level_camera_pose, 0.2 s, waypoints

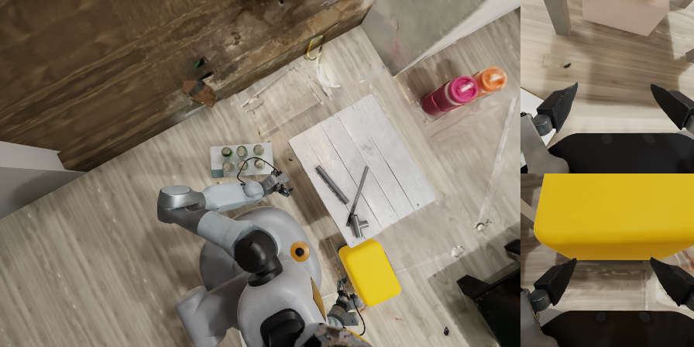R 442 1306 -494, 54 78 31, 42 7 -90, 92. L 144 1351 26, 61 77 19, 52 -21 -83, 92. Camera 1501, 0 100 5, 100 0 0
R611826127554578531542507410092 L536838256561577519552479417092

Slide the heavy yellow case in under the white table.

R612835127554578531542507410092
